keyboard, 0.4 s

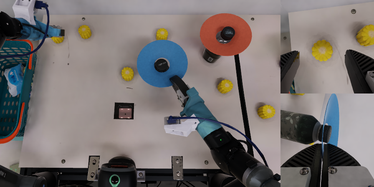R 98 553 195, -44 28 86, -23 -95 19, 2. L -332 612 407, 8 85 53, 99 0 -14, 69. Camera 841, -1 96 27, 100 1 0

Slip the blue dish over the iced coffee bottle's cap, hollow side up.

R> r1 w1 x2
